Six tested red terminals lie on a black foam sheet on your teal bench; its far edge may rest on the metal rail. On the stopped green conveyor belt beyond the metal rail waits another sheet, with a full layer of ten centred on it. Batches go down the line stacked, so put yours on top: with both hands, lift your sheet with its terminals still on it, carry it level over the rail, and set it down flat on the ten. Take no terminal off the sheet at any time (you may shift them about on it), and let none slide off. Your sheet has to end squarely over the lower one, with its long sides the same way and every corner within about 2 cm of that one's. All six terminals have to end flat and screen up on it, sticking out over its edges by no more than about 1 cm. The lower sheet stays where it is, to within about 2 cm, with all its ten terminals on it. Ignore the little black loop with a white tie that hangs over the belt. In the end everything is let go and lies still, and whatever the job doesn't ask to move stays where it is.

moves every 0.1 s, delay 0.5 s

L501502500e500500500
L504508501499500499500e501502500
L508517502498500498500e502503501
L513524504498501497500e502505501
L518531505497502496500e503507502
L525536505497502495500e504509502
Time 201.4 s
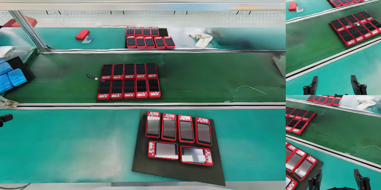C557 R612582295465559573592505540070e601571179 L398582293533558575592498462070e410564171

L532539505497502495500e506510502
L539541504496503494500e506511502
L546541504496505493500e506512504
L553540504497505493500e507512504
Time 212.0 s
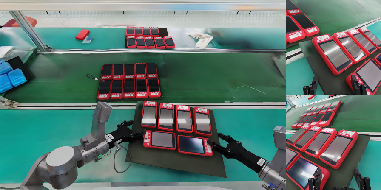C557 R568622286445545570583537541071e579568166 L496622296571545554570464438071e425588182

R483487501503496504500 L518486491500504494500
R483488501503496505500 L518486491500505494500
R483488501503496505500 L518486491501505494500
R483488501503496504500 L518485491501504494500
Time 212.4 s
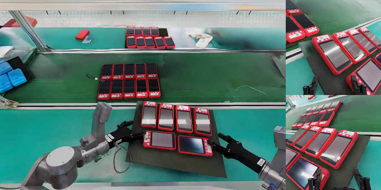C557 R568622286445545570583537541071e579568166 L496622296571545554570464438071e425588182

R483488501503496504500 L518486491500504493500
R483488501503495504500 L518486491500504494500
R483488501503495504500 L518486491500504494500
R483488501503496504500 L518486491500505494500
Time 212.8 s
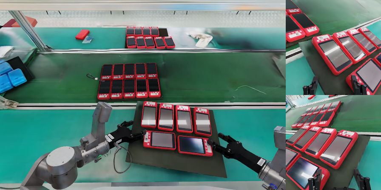C557 R568622286445545571583537541071e579568166 L496622296571545554570464438071e425588182

R483488501503496504500 L518486492500505494500
R483488501502496504500 L518486492501504494500
R482488501502495504500 L518486491501504494500
R482488501503495504500 L518486491500504494500
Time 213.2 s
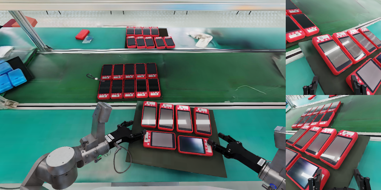C557 R568622286445545571583536541071e579568166 L496622296571545554570464438071e425588182

R483487501503496504500 L518486491500504494500
R483487501503496504500 L518486491500504493500
R483488501503496504500 L518486491500505493500
R483488501503496504500 L518486491500505494500
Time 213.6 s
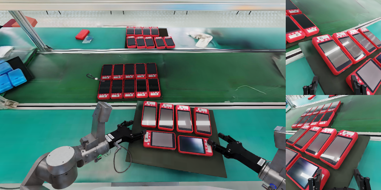C557 R568622286445545570583537541071e579568166 L496622296571545554570464438071e425588182

R483488501503496504500 L518486491501504494500
R483488501503496504500 L518485491501504494500
R483488501503495504500 L518486491500504494500
R483488501503495504500 L518486492500505494500
R483488501503496504500 L518486492500505494500
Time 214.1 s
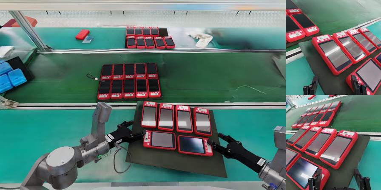C557 R568622286445545571583537541071e579568166 L496622296571545554570463438071e425588182

R483488501503496504500 L518486492501504494500
R483488501502496504500 L518486491500504494500
R482488500502496504500 L518486491500504494500
R482488501503495504500 L518486491500504494500
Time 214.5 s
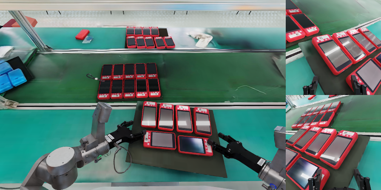C557 R568622286445545571583536541071e579568166 L496622296571545554570464438071e425588182

R483487501503495504500 L518486491501504493500
R483488501503495504500 L518486491501504494500
R483488501503496504500 L518486491500505494500
R483488501503496504500 L518486491500505494500
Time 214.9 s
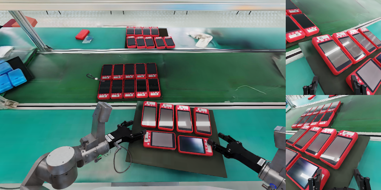C557 R568622286445545570583537541071e579568166 L496622296571545554570464438071e425588182

R481488503503495504500 L517486493501504494500
R479488505503495504500 L515486495501504494500
R477488508504495504500 L513486498501504494500
R475488510504495505500 L511486501502504493500
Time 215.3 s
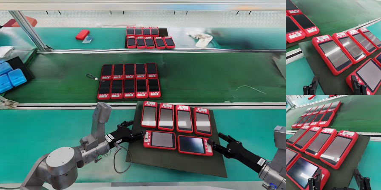C557 R568622286445545570583536541071e580568166 L496622296571545554570464438071e425588182

R474487513504495505500 L509486502502504493500
R473488513504494504500 L509486503502504494500
R475488511504494504500 L511486501502504494500
R475488511503495504500 L511486501501504494500
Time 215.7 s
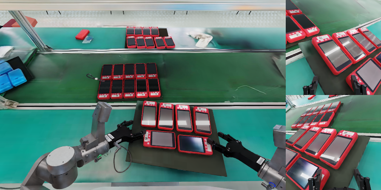C557 R568622287445545571584536542071e580569167 L495622297571545554570464438071e425589182

R474488511502495504500 L511486502501504494500
R473487512503494505500 L510485503501504494500
R473486513503494505500 L510486503501504494500
R472487513503494504500 L510486503501504494500
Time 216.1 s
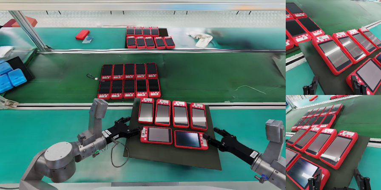C557 R565622292444543571583535543071e581573169 L492622301571543556570465438071e424590185

R472487512503494504500 L510486503501504494500
R473487511503495505500 L511486502501504494500
R473488510503495505500 L511486502501504494500
R473488511502494505500 L511486502501504494500
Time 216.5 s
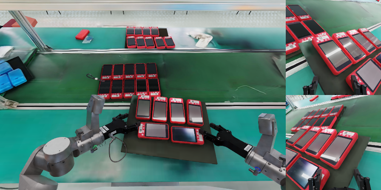C557 R562622297444543570582535544071e583577172 L490622305570543557571465439071e424592187

R473487511502494505500 L511486503501505495500
R473487511503494505500 L511486503501505495500
R472487511503494505500 L511486503501504494500
R472488511502494504500 L511486503501504494500
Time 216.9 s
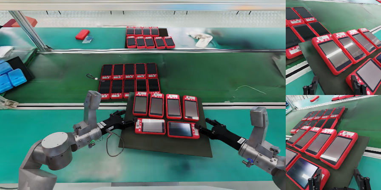C557 R559622302443543570582535545071e584581176 L486622309570543558572465440071e424594190

R473487509502495504500 L512486503501505494500
R473487509502494505500 L513486503501505494500
R473488509502494505500 L512486503501504494500
R472488510503494505500 L512486503502504494500
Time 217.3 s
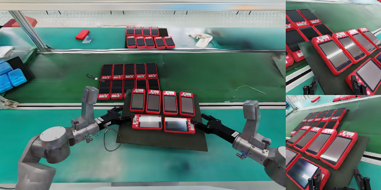C557 R556622307442543569581535546071e586585181 L483622313569543558572465440071e423596194

R472488509502494505500 L512486503502505494500
R472488509502494505500 L512486503501505494500
R472487509502494505500 L513485503501505495500
R473488508502495504500 L514485502501505495500
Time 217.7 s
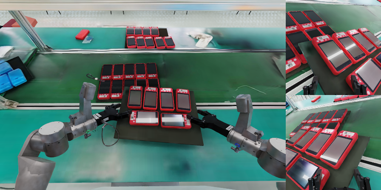C557 R553622312441543568581535547071e587589186 L480622318568543559573465441071e423597198

R472487508502494504500 L513485502502505494500
R471487508502494505500 L513486503502504494500
R472488509502494505500 L513486503502504494500
R472488508502494505500 L513486504501505494500
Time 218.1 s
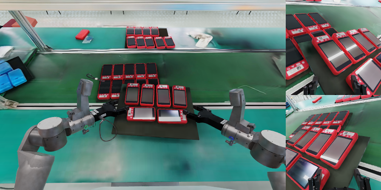C557 R550622317440543568580535548071e587593192 L477622322568543560574465442071e422599201

R471488508502494505500 L513486504501505494500
R471488508502494505500 L514485504502505494500
R472488507502494505500 L514486503502505494500
R472488507502494505500 L514486503502505495500
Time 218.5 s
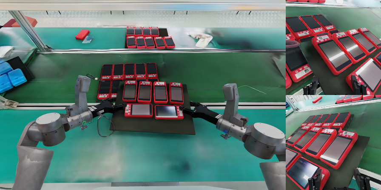C557 R547622322440543567580535549071e587596197 L474622326567543561574465443071e421600204

R471488507501494505500 L514485503502505495500
R471488508501494505500 L514485504501505494500
R470487508502494505500 L514486504501505494500
R470487507502494505500 L514486504502505494500
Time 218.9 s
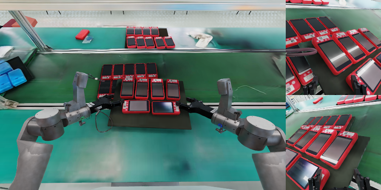C557 R543622328439543567579535550071e587598203 L471623331566543562575465444071e421601208

R470488507502494505500 L514486503502505495500
R471488507502494505500 L514486504502505495500
R471487506501494505500 L515486504502505494500
R470488506501494505500 L515486504502505494500
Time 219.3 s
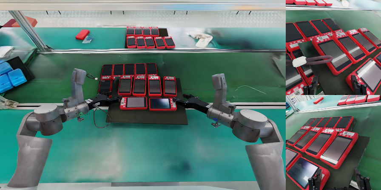C557 R540622333438543566578535551071e587601209 L468622335565543562576465445071e420601212

R470488507502494505500 L514485504502505495500
R469488507502494505500 L514485505502505495500
R470487506502494505500 L515486505502505494500
R470487506501494505500 L515486504502505494500
